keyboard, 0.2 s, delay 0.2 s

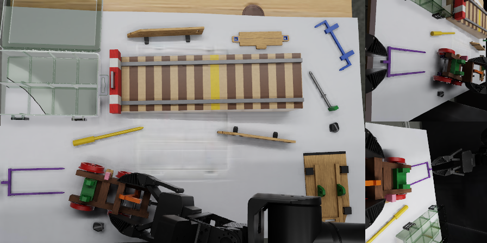R -62 625 -105, -84 51 20, 24 1 97, 60. L -320 681 -83, 84 54 1, 1 0 -100, 19. Camera 699, 9 99 7, 100 -9 0

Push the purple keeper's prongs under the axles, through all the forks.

R> x40 L> d1 x19
